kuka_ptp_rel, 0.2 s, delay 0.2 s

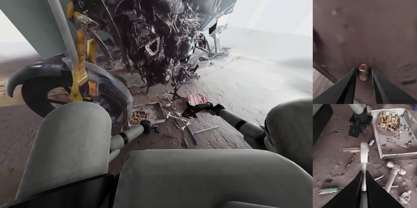R joints -16 42 -24 -79 8 -17 -78, 486 -153 192, -10 80 -59, 99 13 1, 7. L joints -10 28 -48 -87 -61 29 -66, 434 142 13, 3 10 -99, -98 20 0, 27. Torso joints 16. Base. Camera 67 59 750, 70 0 -71, 0 -100 0

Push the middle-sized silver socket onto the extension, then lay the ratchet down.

R: GRIP(0.0)
L: PTP_REL {A1 0.00, A2 0.00, A3 0.00, A4 0.00, A5 -0.01, A6 -0.32, A7 0.00}
L: GRIP(0.0)
